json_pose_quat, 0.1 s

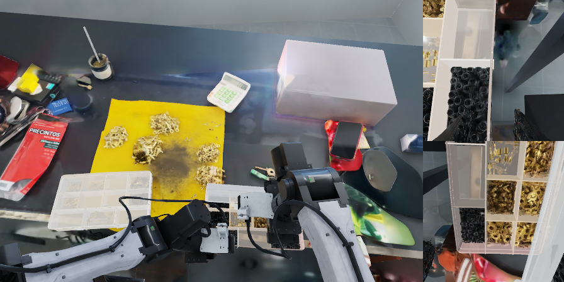R 203 -190 168, 4 0 -100, 100 6 4, 91. L 137 -62 65, 3 -65 -76, -100 -5 0, 35. Camera 42 -37 800, 49 2 -87, 9 -100 2
{"right": {"position": [0.203, -0.190, 0.168], "rotation": [0.016, 0.686, 0.727, 0.015], "gripper": 0.091}, "left": {"position": [0.137, -0.062, 0.065], "rotation": [0.240, 0.680, -0.646, 0.253], "gripper": 0.035}}

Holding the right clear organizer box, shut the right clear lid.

{"right": {"position": [0.193, -0.190, 0.162], "rotation": [0.022, 0.686, 0.727, 0.023]}, "left": {"position": [0.134, -0.033, 0.095], "rotation": [0.235, 0.684, -0.647, 0.242], "gripper": 0.036}}
